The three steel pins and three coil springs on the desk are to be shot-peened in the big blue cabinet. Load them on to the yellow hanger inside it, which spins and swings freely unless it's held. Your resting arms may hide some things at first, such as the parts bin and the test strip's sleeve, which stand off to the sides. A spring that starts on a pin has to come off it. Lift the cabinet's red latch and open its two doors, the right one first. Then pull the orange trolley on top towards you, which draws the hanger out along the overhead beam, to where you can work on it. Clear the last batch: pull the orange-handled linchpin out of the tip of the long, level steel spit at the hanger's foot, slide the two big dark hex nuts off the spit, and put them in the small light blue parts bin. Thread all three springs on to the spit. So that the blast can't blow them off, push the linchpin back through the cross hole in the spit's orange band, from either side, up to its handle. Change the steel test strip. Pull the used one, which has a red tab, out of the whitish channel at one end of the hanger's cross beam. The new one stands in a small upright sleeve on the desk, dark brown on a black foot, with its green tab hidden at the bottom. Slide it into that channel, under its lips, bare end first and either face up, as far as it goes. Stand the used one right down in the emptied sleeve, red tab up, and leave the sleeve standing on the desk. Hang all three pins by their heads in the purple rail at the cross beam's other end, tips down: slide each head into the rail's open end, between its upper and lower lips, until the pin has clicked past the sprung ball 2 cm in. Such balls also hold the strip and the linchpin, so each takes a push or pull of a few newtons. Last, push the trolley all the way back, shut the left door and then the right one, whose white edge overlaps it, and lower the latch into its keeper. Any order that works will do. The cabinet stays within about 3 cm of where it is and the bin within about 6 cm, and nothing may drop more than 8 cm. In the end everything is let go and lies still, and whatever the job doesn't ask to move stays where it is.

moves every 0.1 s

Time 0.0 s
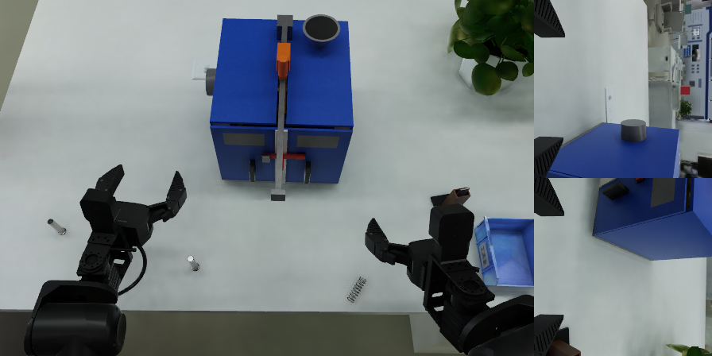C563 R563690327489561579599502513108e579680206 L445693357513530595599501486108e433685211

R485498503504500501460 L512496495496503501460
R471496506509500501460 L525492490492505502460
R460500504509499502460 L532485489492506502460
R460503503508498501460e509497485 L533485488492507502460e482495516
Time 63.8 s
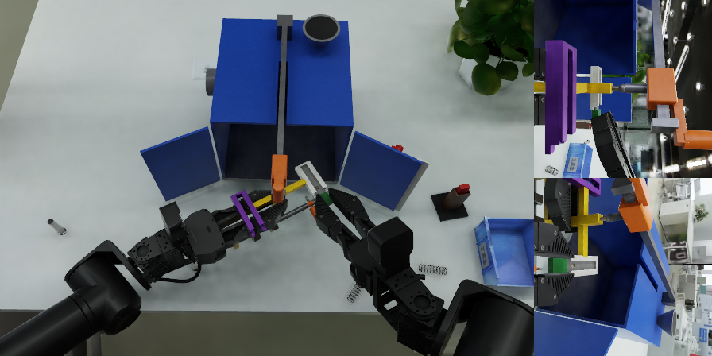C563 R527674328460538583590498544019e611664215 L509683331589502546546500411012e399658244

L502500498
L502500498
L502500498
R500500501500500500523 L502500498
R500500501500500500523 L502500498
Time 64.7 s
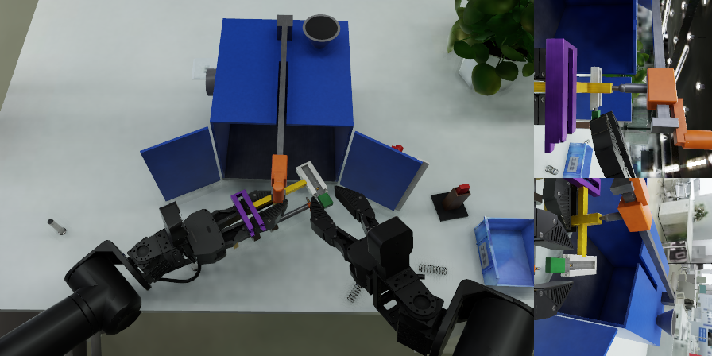C563 R527673328460538583590498544040e612663213 L509683331589502546546500411012e399658244

L502500498
L502500498
L502500498
L502500498
R510501482500498500500 L502500498
R519501465501496501500 L502500498
R520515471504486504500 L502500498
R516528485507476507500 L502500498
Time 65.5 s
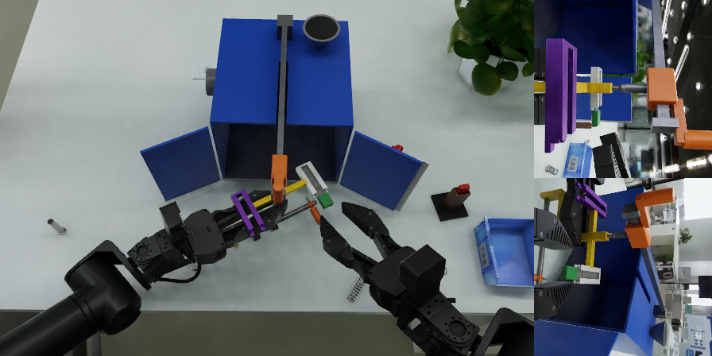C563 R530673319444529578581500558040e620655203 L509683331589502546546500411012e399658244

R521541495506474507500 L502500498
R519540498506473508500 L502500498
R511531504503473508500 L502499497499507499490
R504525510501473508500 L503499497498513499490
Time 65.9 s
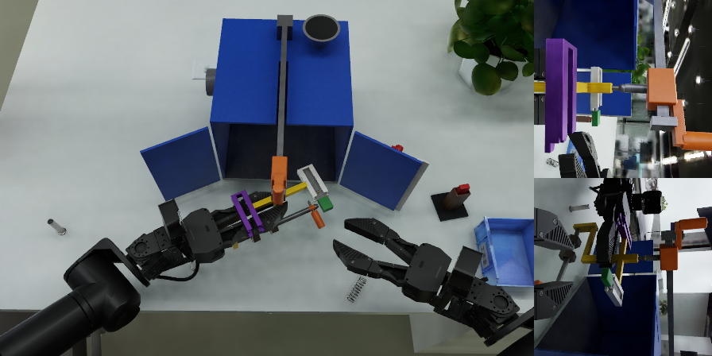C563 R534687316414516548549504587040e619656206 L509683330592501540540498408012e400658245

R494511516499472509500 L502499499498514499490
R487508520495472508500 L502499500497514499490
R480501521496477506500 L502499499497514499490
R476500520497482505500 L501499499497514499490
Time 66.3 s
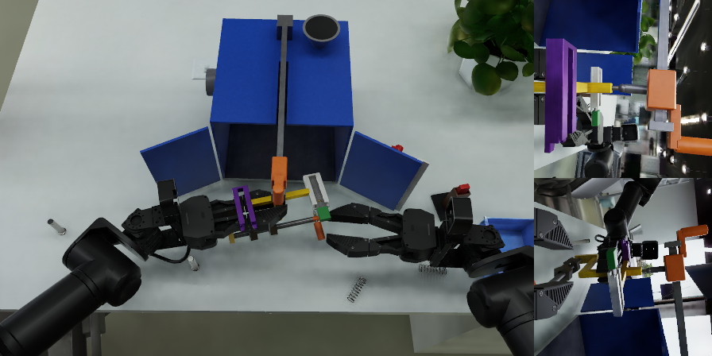C563 R528690321401507512513513598040e607664228 L510683328598501519519493402012e405657251

R470501514498490503500 L501499499496514500490
R466501513500497501500 L501499499496514500490
R479501504 L501499499496514500490
R493501500 L501499499497514500490
